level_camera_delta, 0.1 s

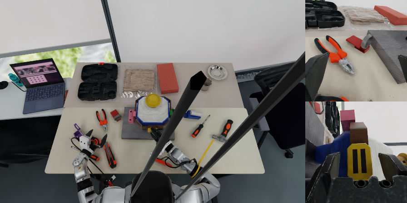R -3 826 299, -69 1 72, 0 -100 1, 52. L -283 885 306, 35 16 92, 93 -14 -32, 82. Camera 981, 0 87 49, 100 0 0

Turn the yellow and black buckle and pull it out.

R500500502501500500457
